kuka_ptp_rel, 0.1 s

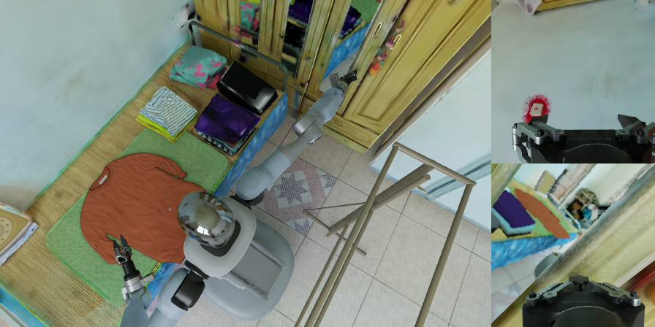R joints 13 -12 -111 31 113 5 12, -93 -1165 338, -9 -97 -23, -72 -10 69, 0. L joints 46 -11 39 -106 33 4 -70, 414 232 305, 75 -54 38, 31 -22 -93, 102. Camera -170 87 1613, 21 -32 -92, -84 -54 0

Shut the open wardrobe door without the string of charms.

R: PTP_REL {A1 -7.43, A2 -3.47, A3 11.17, A4 6.87, A5 -4.10, A6 -0.33, A7 3.70}
R: GRIP(40.0)
L: GRIP(103.4)
